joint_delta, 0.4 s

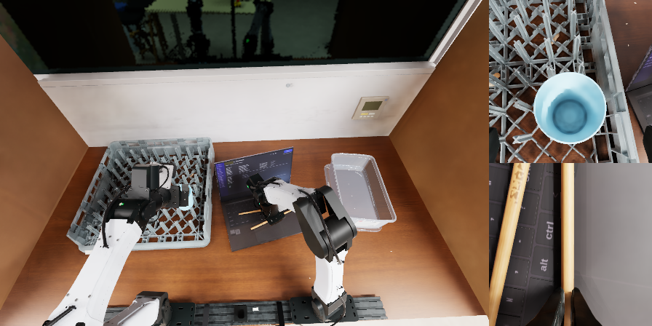R joints 27 111 68 -48 15 94, 314 -137 25, 9 -24 -97, -92 -40 1, 7. L joints -4 66 59 -40 1 -2, 330 214 231, 67 -8 -74, -10 -100 2, 92. Camera -62 -15 852, 63 -1 -78, -4 -100 -2

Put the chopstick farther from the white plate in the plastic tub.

R479397497487497454493 L500500500500500500501
